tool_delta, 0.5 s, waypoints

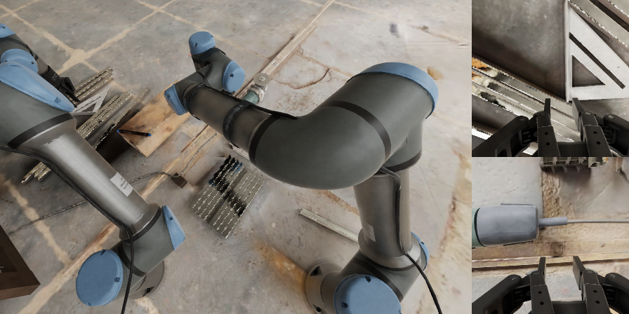R -114 643 543, 0 100 0, -64 0 -77, 35. L -759 629 614, 0 100 0, 1 0 100, 29. Camera 734, -4 89 45, 100 5 0

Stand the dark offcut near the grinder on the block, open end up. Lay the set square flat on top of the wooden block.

R500501503500500500501 L535518510500500498499
